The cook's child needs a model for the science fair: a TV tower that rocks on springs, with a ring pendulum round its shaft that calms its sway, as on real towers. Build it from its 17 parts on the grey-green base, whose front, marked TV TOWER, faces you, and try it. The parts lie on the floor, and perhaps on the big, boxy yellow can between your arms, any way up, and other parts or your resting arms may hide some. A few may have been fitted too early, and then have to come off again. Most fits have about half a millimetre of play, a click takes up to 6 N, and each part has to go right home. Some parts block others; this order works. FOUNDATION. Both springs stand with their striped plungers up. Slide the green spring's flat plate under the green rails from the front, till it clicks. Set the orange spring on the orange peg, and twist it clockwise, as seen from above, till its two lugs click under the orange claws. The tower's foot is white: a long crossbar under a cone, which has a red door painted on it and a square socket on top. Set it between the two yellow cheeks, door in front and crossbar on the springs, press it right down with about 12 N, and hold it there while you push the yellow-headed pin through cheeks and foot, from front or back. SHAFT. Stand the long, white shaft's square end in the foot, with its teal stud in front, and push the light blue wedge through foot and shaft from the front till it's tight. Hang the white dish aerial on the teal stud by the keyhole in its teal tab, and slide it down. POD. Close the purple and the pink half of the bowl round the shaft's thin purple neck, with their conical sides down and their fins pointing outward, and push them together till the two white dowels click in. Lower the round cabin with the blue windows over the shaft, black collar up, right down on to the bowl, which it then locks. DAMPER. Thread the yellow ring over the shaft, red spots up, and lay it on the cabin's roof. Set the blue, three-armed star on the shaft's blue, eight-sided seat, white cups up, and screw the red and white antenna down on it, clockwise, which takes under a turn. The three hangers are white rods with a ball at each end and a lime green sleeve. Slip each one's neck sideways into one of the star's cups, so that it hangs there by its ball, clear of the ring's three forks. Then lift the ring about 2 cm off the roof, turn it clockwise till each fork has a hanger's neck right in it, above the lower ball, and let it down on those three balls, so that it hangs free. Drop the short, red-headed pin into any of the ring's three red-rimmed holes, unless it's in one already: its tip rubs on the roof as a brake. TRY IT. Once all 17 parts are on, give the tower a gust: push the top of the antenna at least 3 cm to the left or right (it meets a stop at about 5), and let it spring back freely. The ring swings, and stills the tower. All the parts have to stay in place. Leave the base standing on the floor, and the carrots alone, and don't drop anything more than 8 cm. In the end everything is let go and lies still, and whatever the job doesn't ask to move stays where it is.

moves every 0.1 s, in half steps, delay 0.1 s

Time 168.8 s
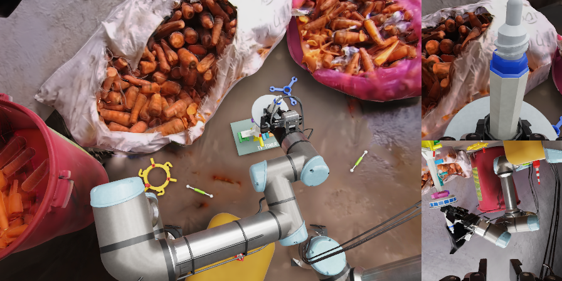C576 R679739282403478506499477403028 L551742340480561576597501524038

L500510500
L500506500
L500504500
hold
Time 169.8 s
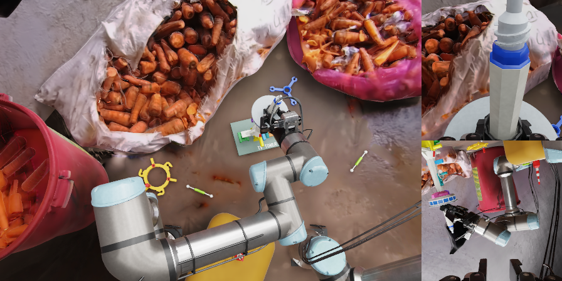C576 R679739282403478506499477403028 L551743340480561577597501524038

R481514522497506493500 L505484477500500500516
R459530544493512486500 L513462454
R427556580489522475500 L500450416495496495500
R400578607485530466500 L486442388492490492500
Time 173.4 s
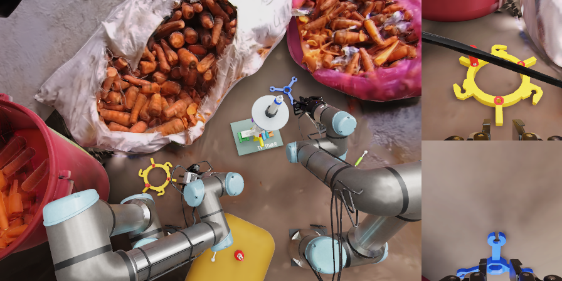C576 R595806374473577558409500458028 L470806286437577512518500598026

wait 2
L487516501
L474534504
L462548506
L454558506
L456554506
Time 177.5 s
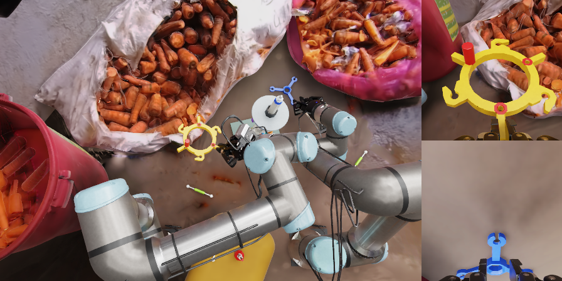C576 R595806374473577558409500458028 L511735307437576517549522584010

L613304554506570466491
L625310553516588467491
L637314549524602468491
L656340545526620475491
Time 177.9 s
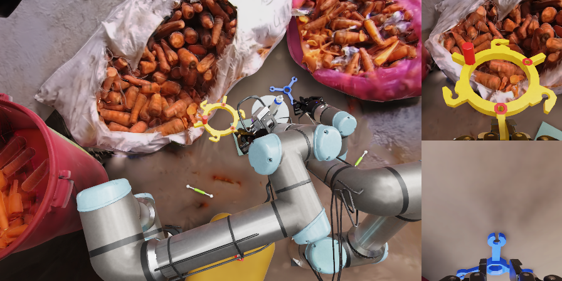C576 R595806374473577558409500458028 L525713314456583535575512565010

L673364541529632482491
L658434534525624491491
L639498527521610499491
L595558517516576504491
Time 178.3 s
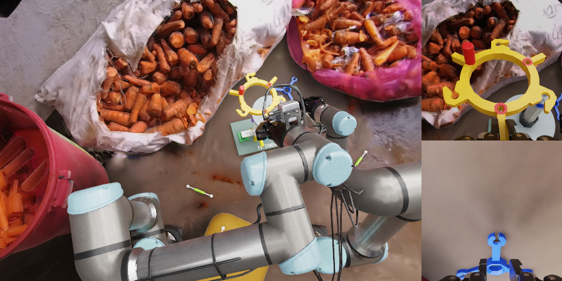C576 R595806374473577558409500458028 L545700319488580559598501519010

L557602509511548505491
L528628504505526503491
L512644501504512501491
L502652498502506500491
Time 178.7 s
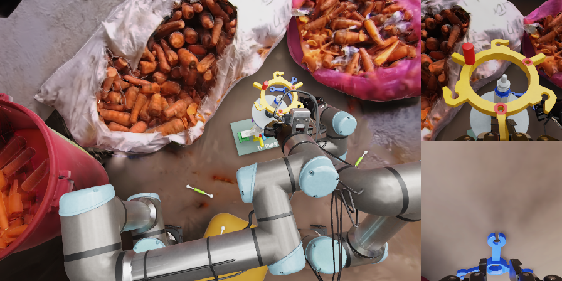C576 R595806374473577558409500458028 L552713320499577563600502500010

L498656498
L498642498
L497628497
L498590498
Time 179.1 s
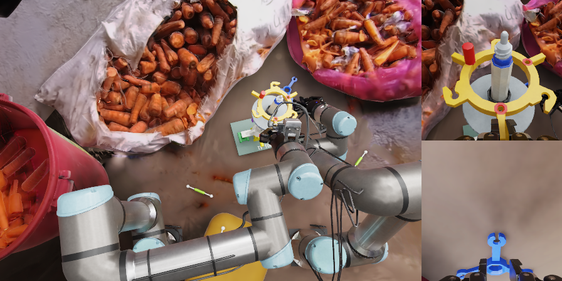C576 R595806374473577558409500458028 L552730320499577564600502499010

L498560498
L500534498
L500516498
L500508498
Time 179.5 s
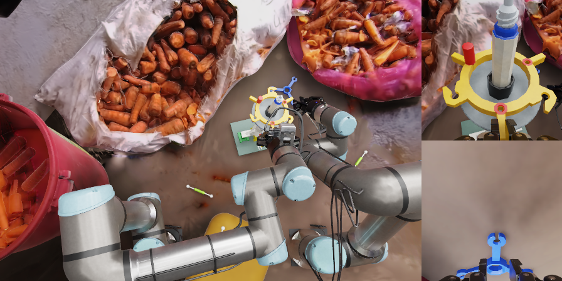C576 R595806374473577558409500458028 L551738320499577564600502499010

hold
hold
hold
hold
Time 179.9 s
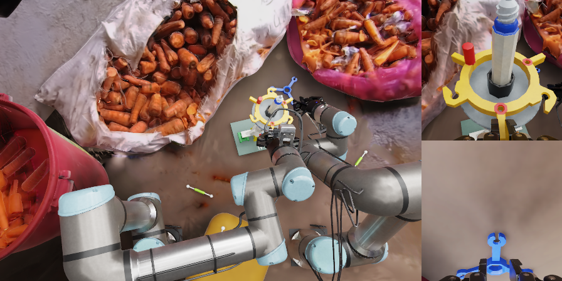C576 R595806374473577558409500458028 L552738320499577564600502498010

hold
L502504500
L502508502
L502512500
L500516500
L500518500
L500518500
L500518500
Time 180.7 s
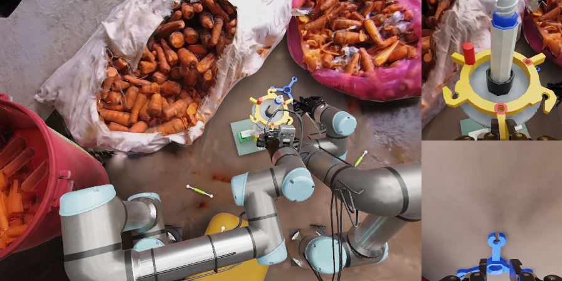C576 R595806374473577558409500458028 L552740320499577564600502498010

L500518500
L500514500
L500510500
L500506500500502500517
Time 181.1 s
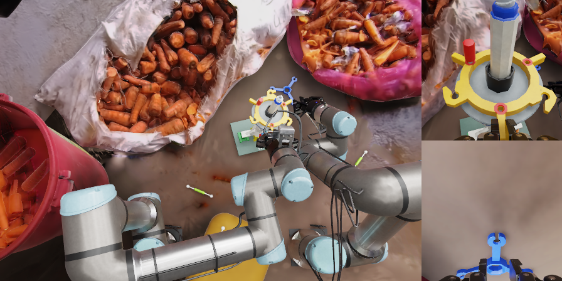C576 R595806374473577558409500458028 L552742320499577564600502498010

L500504500500502500517
L500502500500502500517
L500502500500500500517
R493516513 L500498500498500500511
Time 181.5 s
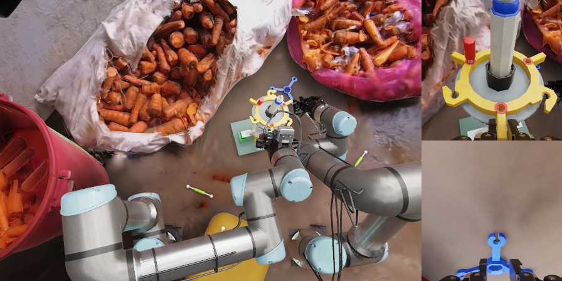C576 R595806374473577558409500458028 L552743320500577564600502498027

R488532526
R481546537
R478554542
R481552541
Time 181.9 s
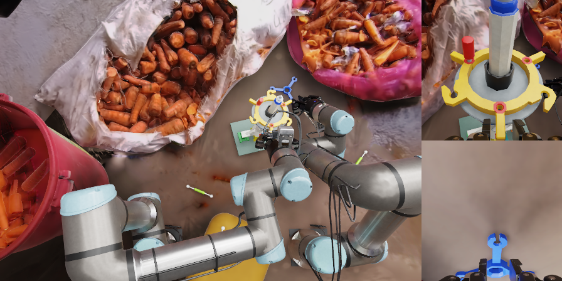C576 R593810377473577558409500458028 L552743320500577563600502498026

R482548535
R488534526
R492522517
R496512509500498502472
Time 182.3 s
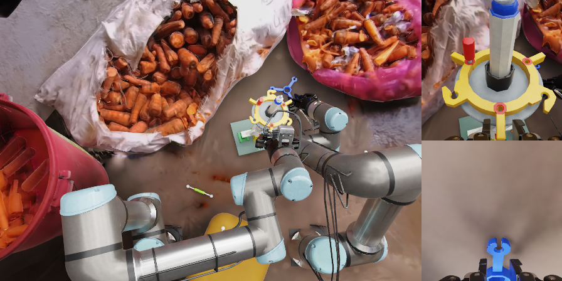C576 R591815381473577558409500458028 L552742320500577563600502498026

R497508503500498502472
R498504502500498502472
hold
R500500500500500500483
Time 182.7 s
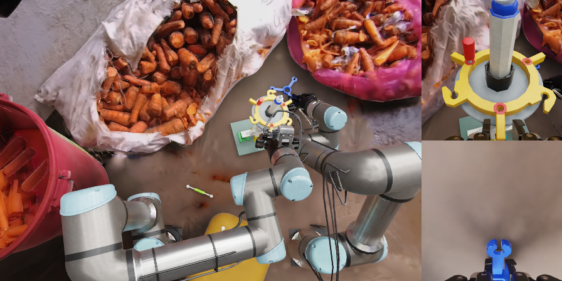C576 R591816381472577558410499457011 L552742320500577563600502498026

R500500500500500500489
R500500498500500498489
R500500498500500498489
R500468498
R500438498500500500490
R504406474483500511490 L500478480
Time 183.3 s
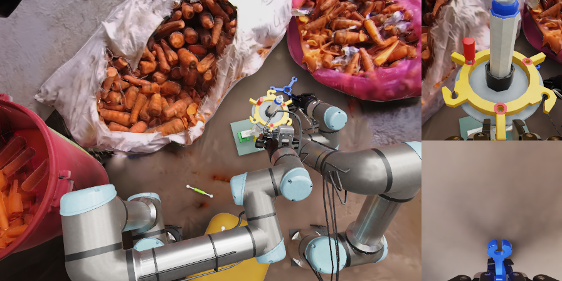C576 R591815381473577558410500457011 L552742320500577563600502498026

R504384454469500520490 L501454461
R510368412441502536490 L519446426500508498500
R514358376417502551490 L539446400500514498500
R517352344396502563490 L572476373499528496500
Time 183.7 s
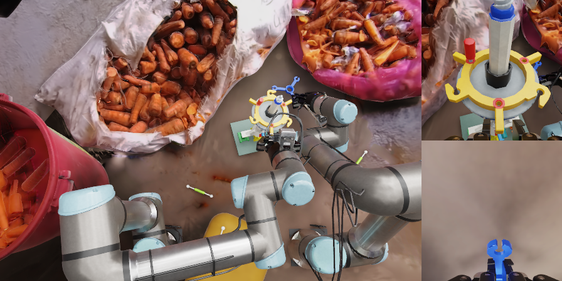C576 R592802375465582545410485458011 L553738314501577563600502496026

R520346322382502570490 L598504354497536495500
R521344306372502578490 L620528342495544495500
R522342294365504582490 L632544333493550494500
R518364328386504569490 L605538372495540495500
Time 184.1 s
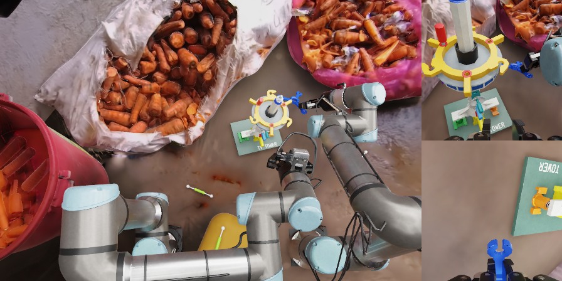C576 R594789357446583509418450472011 L565738297512578561598499481026

R521358316377506575490 L605542372495540495500
R522352304367506581490 L607544370495540495500
R524354294357506587490 L599542381497536495500
R526354282348506591490 L590538391497534497500
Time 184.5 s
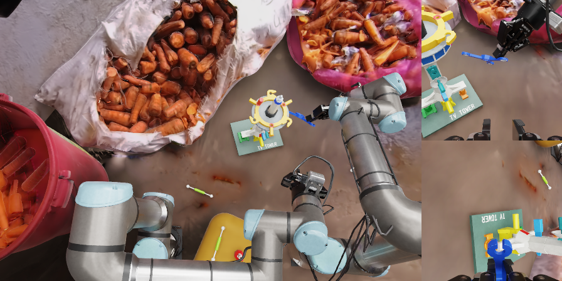C576 R596777338427565477433425500011 L578744281524579557594497465026

R528354275339506597490 L563528422498524498500
R532354265330508601490 L540518452498516500500
R535358262322508606490 L521510472498508500500
R537360262316508608490 L511506486
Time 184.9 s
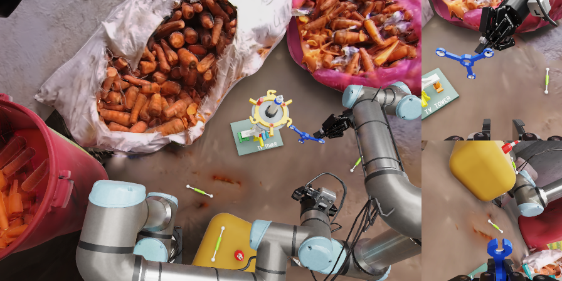C576 R598768316415527455455419538011 L585747273530579553590495456026

R537372289330510601490 L506502493
R535384317346510590490 L503502497
R530408378386508569490
R521438435427508543490
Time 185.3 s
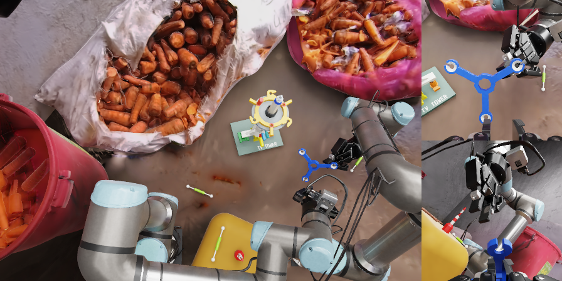C576 R602755290416464460482449584011 L586747272530579553589495456026

R513466470462504524490
R507484487481502510490
R503492495491502504490
R502496498
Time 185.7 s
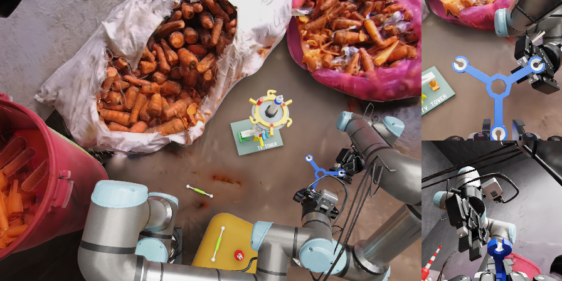C576 R603751287419450468488461591011 L586747272531579553589495456026

hold
hold
hold
hold
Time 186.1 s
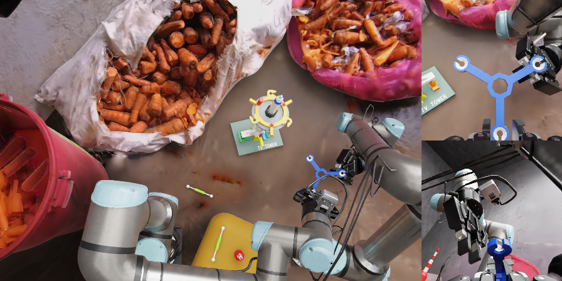C576 R603751287419450470488463592011 L586747272530579553590495456026

hold
L509516516500500502500
L520534531499500504500
L524546538
L526550541
L523550536
L519548533
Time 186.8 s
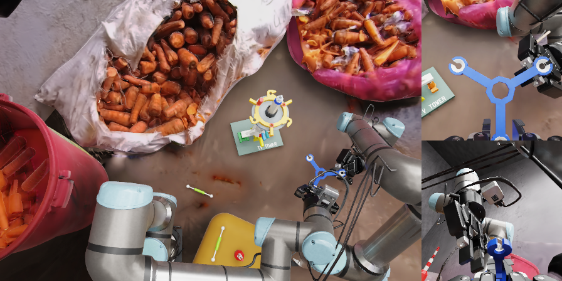C576 R604751287419450469488462592011 L589752276529580553590496456026

L513536523
L509526516
L504516509500500502474
L503510505500500502474
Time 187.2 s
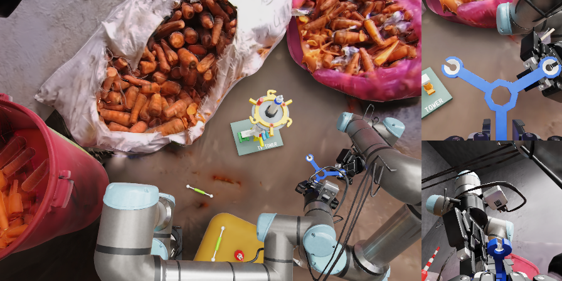C576 R603751287419450469488462592011 L590756279529580553590496456026

L502506500500500500474
hold
L502502498500500500485
L500500498500500500489
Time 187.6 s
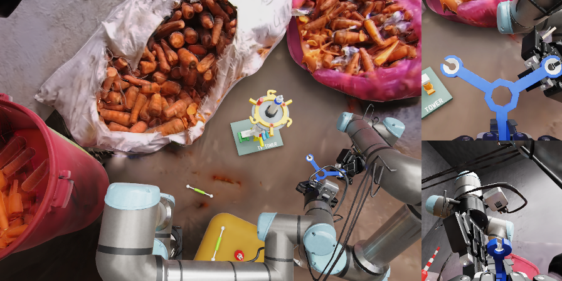C576 R603751287419450469488462592011 L590757279529580553590497456012

L500500500500500500489
L500500500500500500489
hold
R500500500500500500516
R500500500500500500516
R500500500500500500516
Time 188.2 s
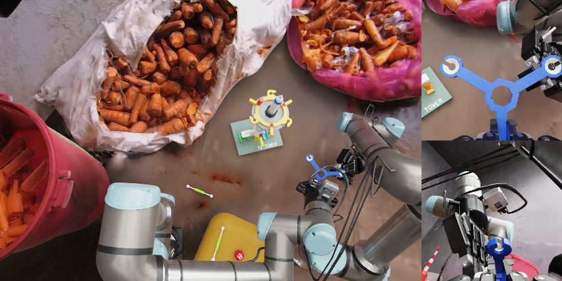C576 R603751287419450469488462592011 L591757279529580553590497456012

R500502500500500500516
R519514508500500500511
R540526515
R566542525
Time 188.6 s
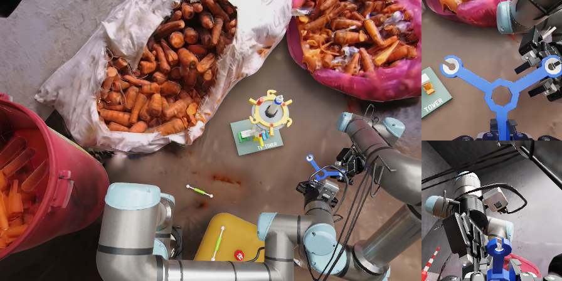C576 R604751287419450469488462592027 L591757279529580553590497456012

R585554533
R598562538 L491476514496492501490
R608568541 L481452529492484500490
R600564537 L463412555485472501490
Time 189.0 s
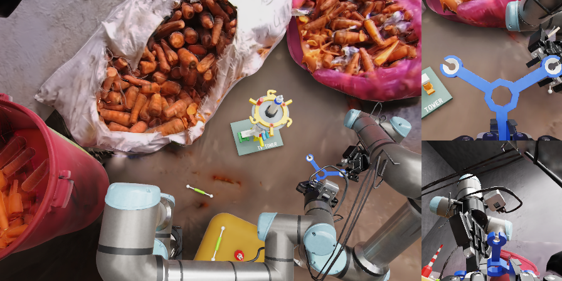C576 R614757291419450469488462592027 L590756280528581552590497457012

R589558532 L450378577479460501490
R565542523 L438354595475452503490
R542528516 L429340605471446502490
R523516507 L421336615469440503490
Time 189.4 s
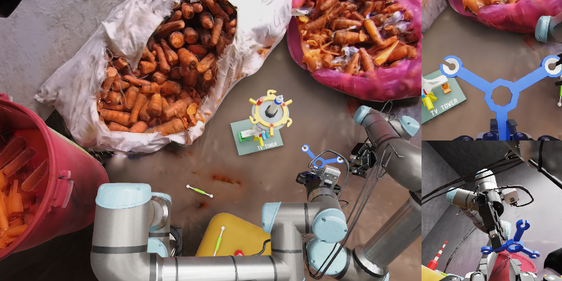C576 R624763295419450469488462592027 L585741289519585549596494473012

R511510505 L415338620467436503490
R506506501 L410346627464432504490
R504504501 L407350633464430504490
L403360640462426504490
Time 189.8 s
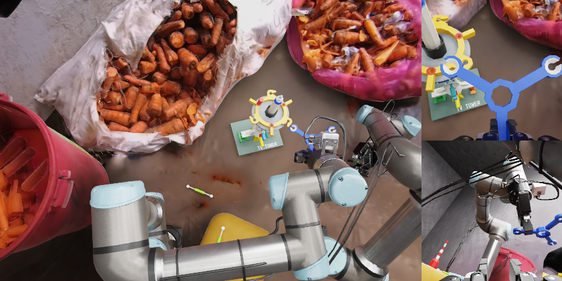C576 R626765295419450469488462592027 L575722304506592540600494500012

L400368644460422503490
L400398644460422503490
L402426642460424503490
L425478606470442504490
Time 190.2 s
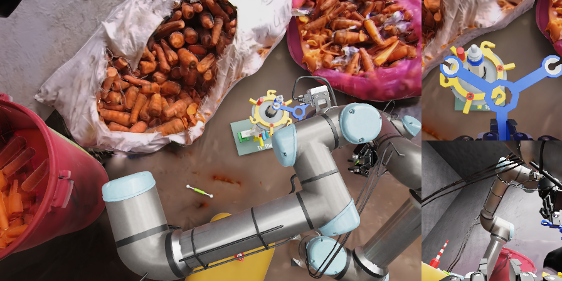C576 R626765295419450469488462592027 L564707321494597524595498532012

L447520572479460501490
L468532540489478502490
L483530521494488501490
L492520510498494502490
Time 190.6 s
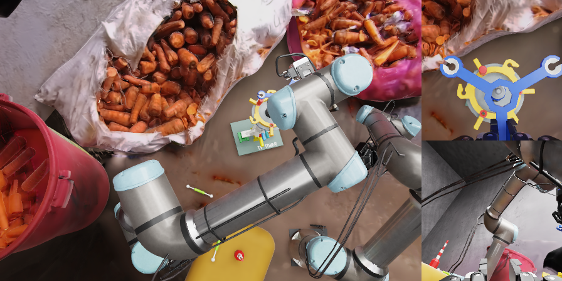C576 R626765295419450469488462592027 L558708330490598515588502547012

L497512505
L500506502
L500504502
hold
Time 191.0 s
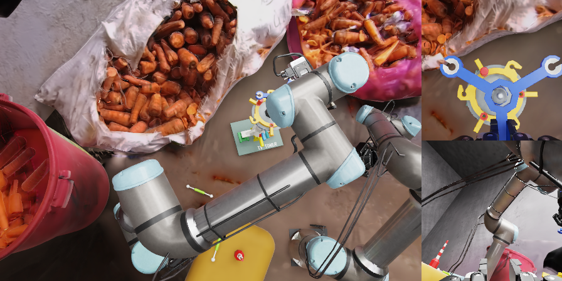C576 R626765295419450469488462592027 L557709330490598514588502548012

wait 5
L500502498
L498506498498500502490
L498510498
L498514498496500501490
L498518498
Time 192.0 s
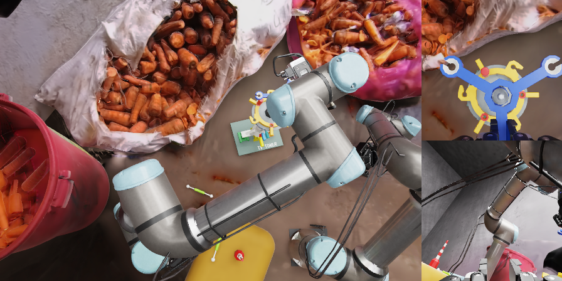C576 R626765295419450469488462592027 L557710330489598514587503548012

L498520500
L500520500
L500518500
L500518500
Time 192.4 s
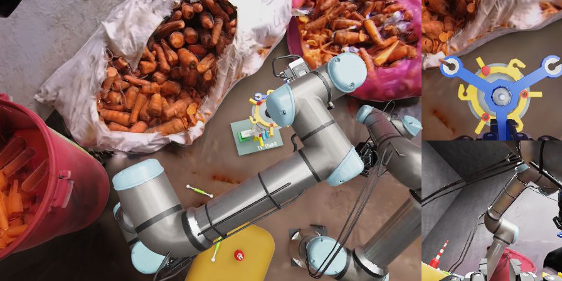C576 R626765295419450469488462592027 L557713330488599512587505548012

L500516498
L500516498
L500516498
L500516498
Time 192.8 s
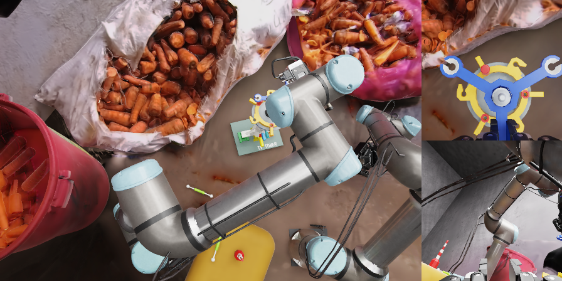C576 R626765295419450469488462592027 L557715330488599512587505548012

L498516498
L498512498
L500508498
L500502500
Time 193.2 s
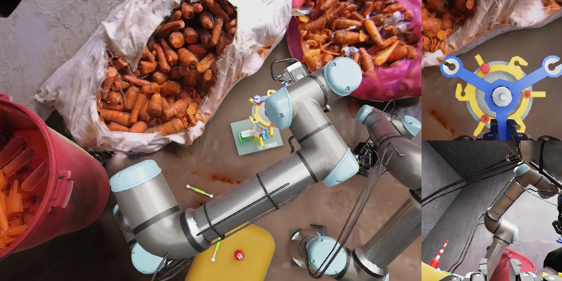C576 R626765295419450469488462592027 L557717330488599512587504548012

hold
hold
hold
L500502498500500500517
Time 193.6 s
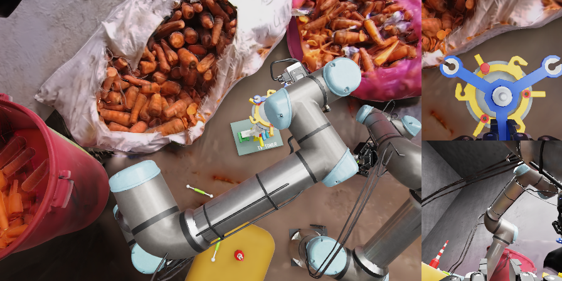C576 R626765295419450469488462592027 L557717330489599512587504548012

L500502498500502500517
L500502498500500500517
L500500498500500500517
R486492480523500509500 L503466495500500500512
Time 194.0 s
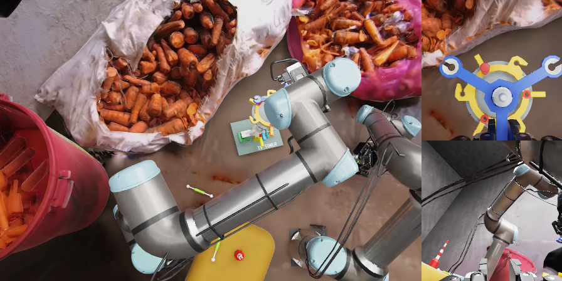C576 R626765295419450469488462592027 L557718330488599512587504548029

R471486463547502517500 L508434492
R453476434582502529500 L486400491495494487500
R437466414608504539500 L464380494490488473500
R431462398626502551500 L414376501479474446500
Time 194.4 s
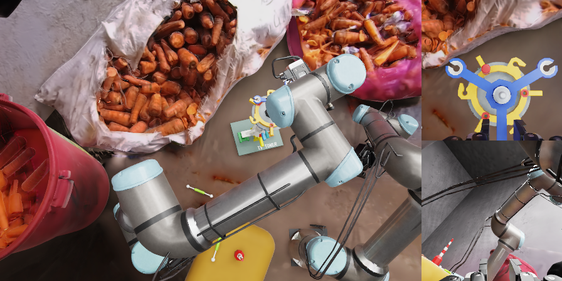C576 R622763290423452459493442581027 L557710330491599511587503549029

R428460392636500559500 L371376510472462426500
R429460390639492566500 L336378516468454407508
R430462392639488572500 L317382520464448398508
R431462396637480576500 L306382522463446391512
